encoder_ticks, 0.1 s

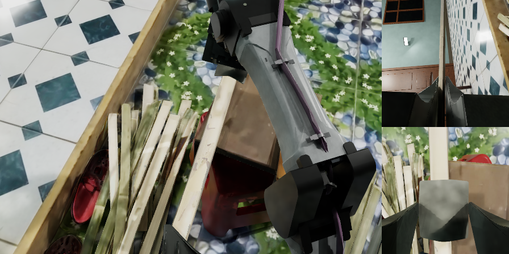R joints 10 140 150 -66 22 29, 564 -137 90, 58 -28 -76, -45 -90 -1, 65. L joints -67 88 9 68 -60 84, 246 29 39, 99 -11 -10, -9 7 -99, 6. Camera 106 16 602, 52 -7 -85, -13 -99 0
2159,3644,3758,1303,2303,2383,65,1287,3048,2147,2825,1366,3002,6

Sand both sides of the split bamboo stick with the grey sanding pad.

2162,3643,3676,1374,2298,2367,51,1286,3047,2147,2825,1366,3002,0
